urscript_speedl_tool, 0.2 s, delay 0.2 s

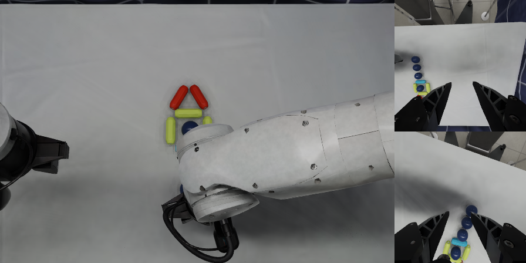R 15 772 120, 0 100 -1, -96 0 -28, 44. L -241 652 159, 0 100 0, -100 0 0, 45. Camera 847, -1 95 31, 100 1 0

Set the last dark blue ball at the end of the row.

speedl(in_tool([0.019, -0.188, -0.120, -0.01, 0.00, 0.00]), a=5) # right
rq_move(114) # right
speedl(in_tool([0.000, 0.000, 0.000, 0.00, 0.00, 0.00]), a=5) # left
rq_move(114) # left
